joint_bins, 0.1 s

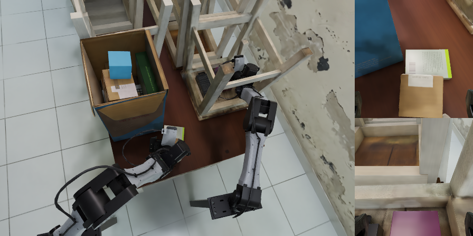R joints -21 167 121 20 -26 -11, 673 -498 150, 92 10 -39, 10 -99 -2, 90. L joints -62 130 73 2 -31 -37, 309 -93 174, 69 -20 -70, -27 -96 1, 97. Camera 61 13 1082, 35 -17 -92, -19 -97 11

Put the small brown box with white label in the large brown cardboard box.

128 128 128 128 128 128 236 128 134 131 132 129 128 255
